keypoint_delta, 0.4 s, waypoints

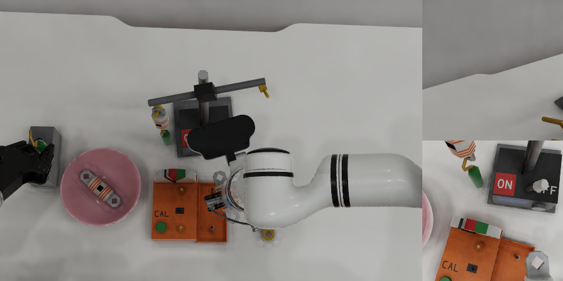R 28 929 196, -12 98 15, 94 6 33, 26. L -278 860 264, 33 64 69, 90 1 -44, 17. Camera 1057, 0 95 31, 100 0 0

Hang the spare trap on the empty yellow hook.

R575464492467476533410474530 L500500500484500507515500492
